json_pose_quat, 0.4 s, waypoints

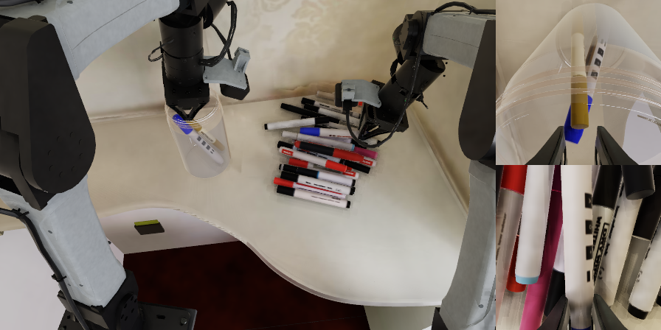R 420 -141 33, -4 33 -94, 100 3 -3, 16. L 338 185 154, 4 16 -99, -95 -31 -9, 22. Camera -57 -6 600, 54 13 -83, 15 -99 -6
{"right": {"position": [0.420, -0.141, 0.033], "rotation": [0.131, -0.687, -0.707, -0.109], "gripper": 0.016}, "left": {"position": [0.338, 0.185, 0.154], "rotation": [0.077, -0.809, 0.582, 0.032], "gripper": 0.022}}

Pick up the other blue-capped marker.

{"right": {"position": [0.422, -0.140, 0.048], "rotation": [0.121, -0.684, -0.709, -0.122], "gripper": 0.000}, "left": {"position": [0.344, 0.177, 0.183], "rotation": [0.070, -0.805, 0.589, 0.017], "gripper": 0.021}}
